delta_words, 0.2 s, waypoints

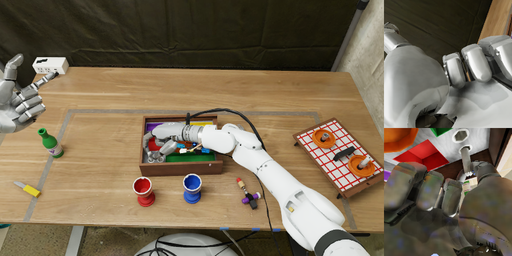R -146 816 492, -49 81 -31, 51 -1 -86, 9, tips -57 -156 223, -56 -173 225, -31 -147 129, -10 -149 125, 9 -156 118. L -355 447 497, 75 -40 53, 15 88 45, 95, tips -64 112 217, -67 226 217, -20 150 122, 1 151 118, 20 157 110. Camera 889, 0 80 59, 100 0 0

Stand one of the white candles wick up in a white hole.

R right 2 down 6 near 2 tipaway 0 close 9t500500500i500500500 L tipaway 0
